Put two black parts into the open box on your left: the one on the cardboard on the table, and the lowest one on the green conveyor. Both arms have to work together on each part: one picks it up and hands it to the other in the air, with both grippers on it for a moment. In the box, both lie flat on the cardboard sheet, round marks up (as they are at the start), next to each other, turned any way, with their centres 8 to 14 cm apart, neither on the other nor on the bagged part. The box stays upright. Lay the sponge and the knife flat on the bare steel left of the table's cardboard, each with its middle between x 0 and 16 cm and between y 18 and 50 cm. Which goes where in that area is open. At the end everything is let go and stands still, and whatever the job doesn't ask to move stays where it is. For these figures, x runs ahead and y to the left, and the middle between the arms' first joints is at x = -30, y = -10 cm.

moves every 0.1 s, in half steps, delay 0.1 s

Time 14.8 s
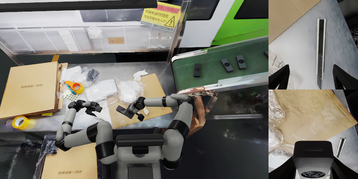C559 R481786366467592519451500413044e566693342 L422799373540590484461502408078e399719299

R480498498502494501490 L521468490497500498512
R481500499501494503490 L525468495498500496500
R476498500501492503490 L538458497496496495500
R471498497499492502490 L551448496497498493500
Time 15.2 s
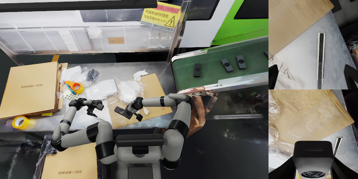C559 R478786365466592518455501411044e564694343 L429791372543588482462500408089e396713298

R478498497500494500490 L530464499
R479500495500494500490 L525466503498498496500
R478500497500494500490 L533462501496496495500
R475498497501492503490 L539458503499498494500
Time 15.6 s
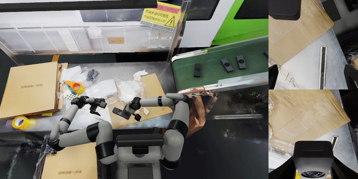C559 R475786364466593517458501409044e561694344 L435784372546587481463500407089e395709298

R478498497501494503490 L528464502
R486500500 L516482499
R486500500499496502490 L514486500499500497500
R487500501 L514484500
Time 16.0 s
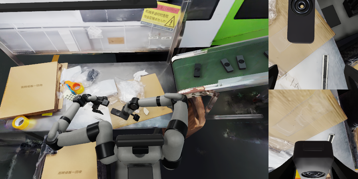C559 R472786363465592515461501408044e559695344 L441777372548586481463500407089e395705298

R486498500 L514484500499498497500
R487498498500496500490 L512486501
R488500499 L509490501
R487500501 L510490500
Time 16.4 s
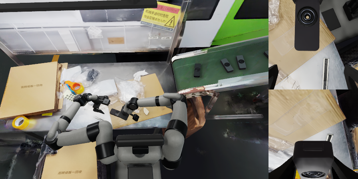C559 R470786362465592515463501407044e558695345 L443775372549585480463500407089e394704298

R489500502501498503490 L509492501499500497500
R490500500499496502490 L508492503
R490498500 L509492501
R489498502 L506494502
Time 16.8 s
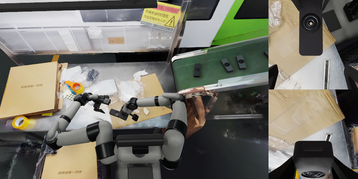C559 R469786362464592514464500407044e557695345 L444773372550585481464500407089e394703298

R492498502 L506498499
R493498503
R495498504
R496498502
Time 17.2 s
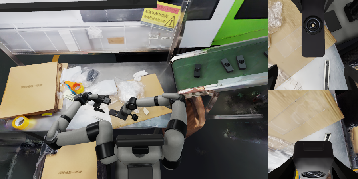C559 R469786362464593514464500407044e556695345 L445772373550585481464500407089e394703298

R496500502
R496498502
hold
hold
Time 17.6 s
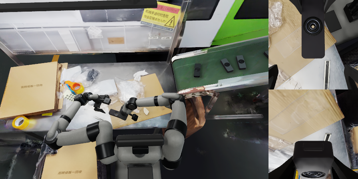C559 R469786362464592513465500407044e556696345 L445773372550585481464500407089e394703298

hold
L510512492498498499478
L520526489498498499478
L529538486500500500489
L532548486
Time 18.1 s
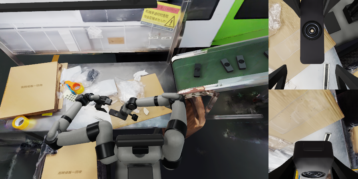C559 R469786362464592513465500407044e556696345 L448776371550584480464499407066e395705298

L532546486
L527542489
L519532494
L515526496
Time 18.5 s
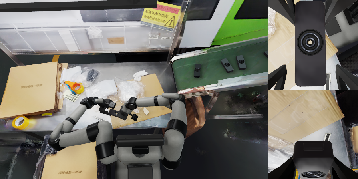C559 R469786362464592513465500407044e556696345 L453784368550584479463499407066e396711298

L507516500501498498460
L503508499501498498460
L497506501500498500460
L496506502502498501460
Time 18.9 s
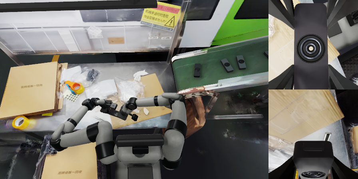C559 R469786362464592513465500406044e556696345 L455785368550584479464499407043e396713298

L497506501500498500460
L497506501500498500460
L497504501
L497504501
L497504501
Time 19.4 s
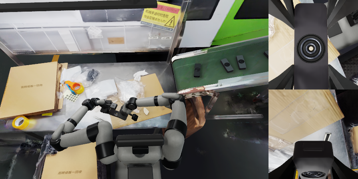C559 R469786362464592513465500406044e556696345 L455785368551584480464499407043e396713298

hold
R500500500502500501523
R500500500502500501523
R502502501501500498520
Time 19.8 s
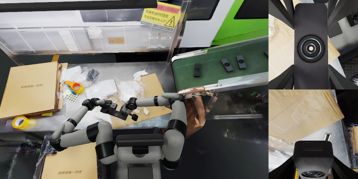C559 R468786363464592514465500407062e556696345 L454786368551584480464499407043e396713298

hold
L502496501
L502496501
hold
R507486497 L484498506500492500490
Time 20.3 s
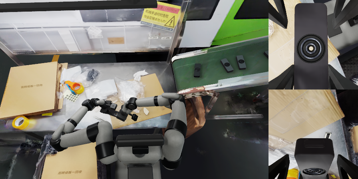C559 R468786363464592514465500407065e556695345 L454786368551584480464499407043e396712298

R511472495 L463500511500484500490
R516462494500500500526 L443506509502476501490
R528460502500502500526 L432512499499474502490
R535456502500502500514 L439516480496476502490
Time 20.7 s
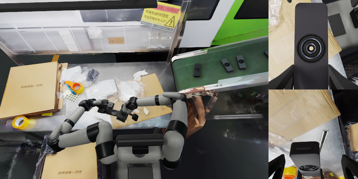C559 R470780361464592513466500406089e559691344 L446786370553584488478500402043e395706296

R537454503 L447518468499476502490
R544452504500508500500 L455520456499476502490
R548452501500516500500 L466520447497478501490
R553456508500520500500 L471520443497478501490
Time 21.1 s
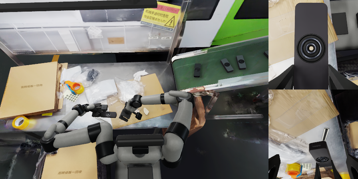C559 R478771360465593515461500408090e566683341 L436790363554584498497500400043e393694294

R554458513500522500500 L472518446500476500490
R551460514502522501500 L470518448500476500490
R548462511502518501500 L470518448497478501490
R544466511502516501500 L472516449498478499490
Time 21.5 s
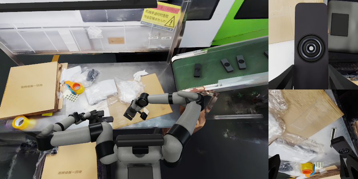C559 R488764361467593519450500414090e574676335 L429794353553585507514500401043e394684294

R541468511502516501500 L475516451498476499490
R533470508502516501500 L472518449498476499490e508474510
R531472507502514501500 L471518451500476500490e508480510
R527474507502512501500 L472520446499476502490
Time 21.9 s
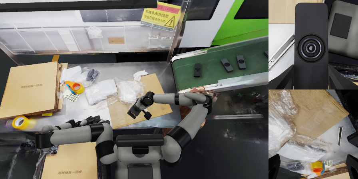C559 R495759362470593522441500419090e579671329 L423798344551585517531500405043e395680294

R524476507502512501500 L474520446498476499490
R520480506502510501500 L472518449498476499490
R517484504502508501500 L464518453500474500490
R514486505 L465518452500474500490
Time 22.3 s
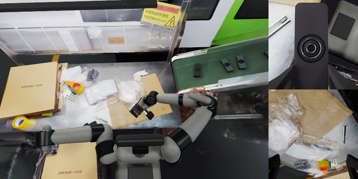C559 R499756362471593524437500423090e582668325 L418801334548584525547500412043e396679294

R510488502502504501500 L466520450499474502490
R506492502 L466520450499476502490
R500496500 L465520452500476500490
L465520452500474500490
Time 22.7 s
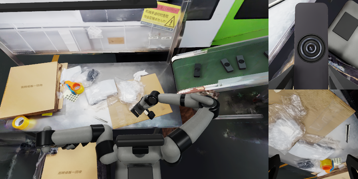C559 R501754363472593525436501423090e583667324 L411805324542584533562500421043e396681293

L469520450498474499490
L472522449498474499490
L469522450500474500490
L471522451500474500490
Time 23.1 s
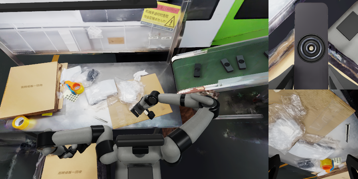C559 R501754363471592525435501424090e583667324 L404809315535584540575500434043e395685292

L471524451500474500490
L471526451500476500490
L472528449498476499490
L474532453498474499490
